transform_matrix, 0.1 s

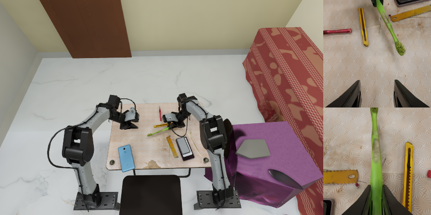R 392 -78 53, -22 59 -78, 94 33 -2, 14. L 391 124 102, 2 -70 -71, -100 -2 -1, 40. Camera -81 -35 983, 55 1 -83, -1 -100 -1
right matrix: -0.241 0.944 -0.224 0.392 0.741 0.328 0.585 -0.078 0.626 -0.025 -0.779 0.053; gripper: 0.014
left matrix: 0.010 -1.000 0.022 0.391 -0.714 -0.022 -0.699 0.124 0.700 -0.009 -0.714 0.102; gripper: 0.040

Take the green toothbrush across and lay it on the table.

right matrix: -0.067 0.996 -0.053 0.395 0.764 0.086 0.640 -0.014 0.642 0.003 -0.767 0.080; gripper: 0.000
left matrix: -0.006 -1.000 0.002 0.391 -0.695 0.002 -0.719 0.119 0.719 -0.005 -0.695 0.103
